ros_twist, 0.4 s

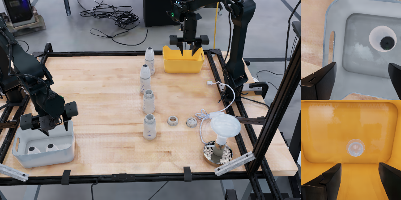R 236 -290 88, -2 0 -100, 1 -100 0, 41. L -244 222 99, -4 -11 -99, -28 96 -10, 55. Camera -873 -73 813, 74 -3 -68, -3 -100 1

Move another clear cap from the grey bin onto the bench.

right_twist: {linear: {x: 0.001, y: 0.001, z: 0.001}, angular: {x: 0.01, y: 0.00, z: 0.00}}
right_gripper: {position: 0.040}
left_twist: {linear: {x: -0.048, y: 0.043, z: -0.020}, angular: {x: 0.22, y: -0.09, z: -0.19}}
left_gripper: {position: 0.054}
